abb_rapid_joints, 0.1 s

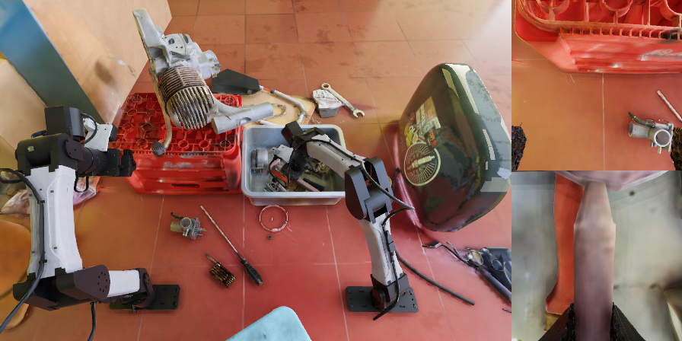R joints 29 133 109 -58 -4 -22, 419 -109 37, 10 13 -99, 77 -63 0, 20. L joints 12 77 99 -84 7 10, 274 390 316, 48 -3 -88, 0 -100 3, 94. Camera -142 7 937, 54 2 -84, 1 -100 -1
T_ROB_R: MoveAbsJ [28.5,132.6,109.1,-57.7,-3.9,-22.4], vmax, fine, tool0;
T_ROB_R: g_MoveTo 19.9;
T_ROB_L: MoveAbsJ [11.8,76.6,98.6,-84.1,7.2,9.7], vmax, fine, tool0;
T_ROB_L: g_MoveTo 94.0;

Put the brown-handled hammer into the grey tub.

T_ROB_R: MoveAbsJ [28.3,132.8,109.8,-57.9,-4.0,-22.6], vmax, fine, tool0;
T_ROB_R: g_MoveTo 34.9;
